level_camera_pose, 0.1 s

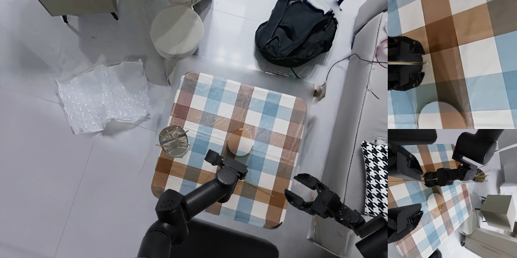R 362 1236 -5, -61 64 47, 61 0 79, 48. L 197 1504 35, 16 98 -9, 48 1 88, 4. Camera 1520, 1 99 16, 100 -1 0
R590809249439564547561500579048 L549876259516598491548501588004

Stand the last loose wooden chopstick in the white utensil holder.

R591809249439564547561500579049 L548868258514599492548500588000
